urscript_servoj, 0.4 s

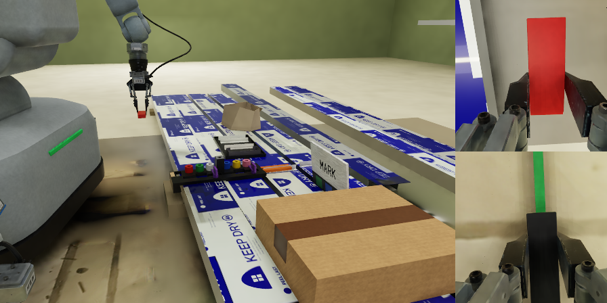R joints 65 -53 -150 97 25 -24 -6, 101 -379 21, 29 6 -95, 22 -98 1, 22. L joints -6 14 105 -89 -6 -16 25, 68 554 142, 4 -20 -98, -98 -20 0, 28. Camera 379 -722 448, 1 94 -34, 100 -1 0
servoj([1.1305, -0.9297, -2.6137, 1.6908, 0.4348, -0.4215, -0.1054]) # right
rq_move(200) # right
servoj([-0.1052, 0.2357, 1.8298, -1.5524, -0.1045, -0.2830, 0.4328]) # left
rq_move(185) # left

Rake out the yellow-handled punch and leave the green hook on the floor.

servoj([1.2994, -0.9420, -2.6648, 1.6945, 0.4372, -0.5609, -0.0932]) # right
rq_move(255) # right
rq_move(218) # left
